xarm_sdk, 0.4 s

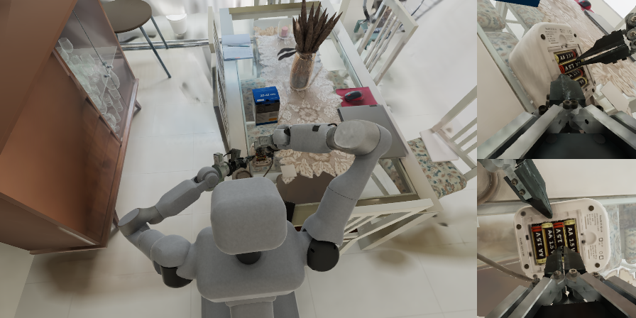R 539 -141 64, 36 19 -91, 93 -1 37, 6. L 531 -94 54, 53 -76 -36, -60 -64 47, 0. Camera -155 23 1143, 53 -3 -85, -9 -100 -3
right.set_servo_cartesian([538.8, -141.0, 64.0, 158.2, -10.4, 93.4])
right.set_gripper_position(53)
left.set_servo_cartesian([530.5, -94.2, 54.0, 127.6, -53.5, 3.2])
left.set_gripper_position(0)

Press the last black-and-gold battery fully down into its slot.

right.set_servo_cartesian([541.9, -140.3, 54.3, 158.4, -10.5, 93.6])
right.set_gripper_position(56)
left.set_servo_cartesian([531.2, -91.6, 48.7, 128.7, -53.1, 2.7])
